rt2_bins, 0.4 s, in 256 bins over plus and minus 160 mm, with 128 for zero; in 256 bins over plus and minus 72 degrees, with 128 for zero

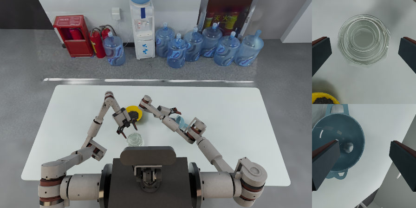R 521 -177 118, 12 -77 -62, 33 -56 76, 63. L 360 139 192, -36 -30 -88, -64 77 0, 78. Camera -106 -21 1305, 53 0 -85, -1 -100 -1

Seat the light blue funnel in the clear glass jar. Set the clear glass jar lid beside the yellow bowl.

0 130 112 115 128 128 128 175 121 117 106 128 128 128 30
